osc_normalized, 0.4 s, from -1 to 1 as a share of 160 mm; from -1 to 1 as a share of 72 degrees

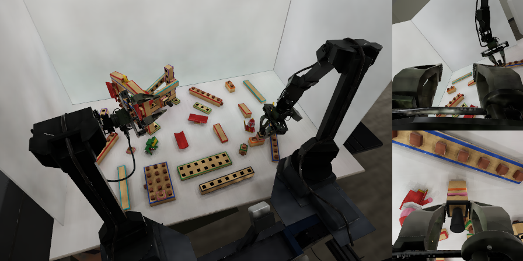R 252 -313 66, 5 26 -96, -98 20 0, 30. L 317 100 332, 11 -99 2, -83 -11 -55, 43. Camera -220 190 828, 60 -24 -76, -38 -92 -1

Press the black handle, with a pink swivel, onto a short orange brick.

[-0.003, 0.002, -0.003, 0.001, 0.002, 0.000, -0.28, 0.000, 0.000, 0.000, 0.000, 0.000, 0.000, -0.28]
